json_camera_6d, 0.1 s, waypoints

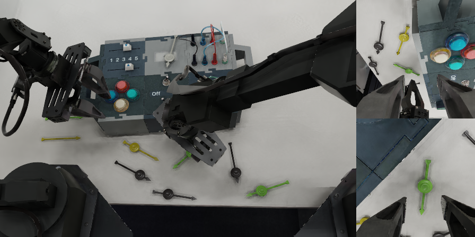R 24 55 693, 7 32 94, 73 63 -27, 39. L -150 -26 652, 48 44 76, 17 -89 42, 39. Camera 706, -8 -44 -90
{"right": {"position": [0.024, 0.055, 0.693], "rotation": [0.677, -0.710, 0.191, 0.732, 0.625, -0.271], "gripper": 0.039}, "left": {"position": [-0.150, -0.026, 0.652], "rotation": [-0.860, 0.076, 0.505, 0.166, -0.893, 0.418], "gripper": 0.039}}

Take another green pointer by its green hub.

{"right": {"position": [0.026, 0.061, 0.702], "rotation": [0.684, -0.707, 0.182, 0.725, 0.628, -0.283], "gripper": 0.040}, "left": {"position": [-0.150, -0.025, 0.652], "rotation": [-0.860, 0.075, 0.505, 0.169, -0.892, 0.420], "gripper": 0.040}}
